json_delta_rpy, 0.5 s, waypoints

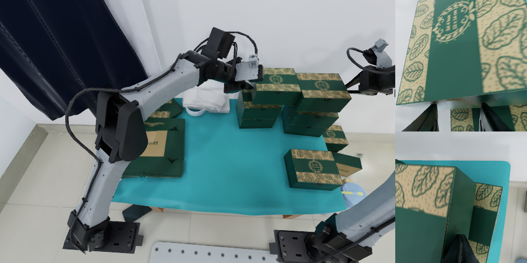R 426 -428 210, 46 36 -81, 14 -93 -33, 0. L 467 -136 197, 30 -79 -53, -86 2 -51, 36. Camera -22 6 623, 55 5 -83, 5 -100 -3

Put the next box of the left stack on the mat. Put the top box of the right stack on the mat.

{"right": {"position": {"x": -0.8, "y": 7.0, "z": 1.5}, "rotation": {"roll": 1.6, "pitch": -0.4, "yaw": 1.0}}, "left": {"position": {"x": -7.2, "y": -1.6, "z": 5.2}, "rotation": {"roll": -1.1, "pitch": -0.2, "yaw": -1.0}, "grip": 0.36}}
